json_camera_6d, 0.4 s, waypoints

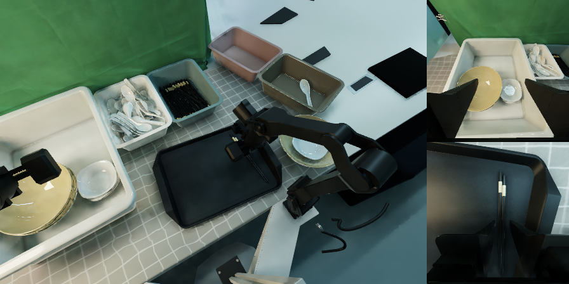R 123 26 808, -12 33 94, 86 -44 26, 26. L -427 63 475, -37 -24 90, 87 -44 24, 86. Camera 745, 0 -51 -86
{"right": {"position": [0.123, 0.026, 0.808], "rotation": [-0.499, -0.834, 0.235, 0.859, -0.440, 0.262], "gripper": 0.026}, "left": {"position": [-0.427, 0.063, 0.475], "rotation": [-0.333, -0.866, -0.372, 0.867, -0.436, 0.240], "gripper": 0.086}}

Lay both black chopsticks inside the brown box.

{"right": {"position": [0.123, 0.037, 0.827], "rotation": [-0.493, -0.838, 0.237, 0.863, -0.434, 0.259], "gripper": 0.026}, "left": {"position": [-0.427, 0.063, 0.475], "rotation": [-0.333, -0.866, -0.373, 0.867, -0.437, 0.240], "gripper": 0.086}}
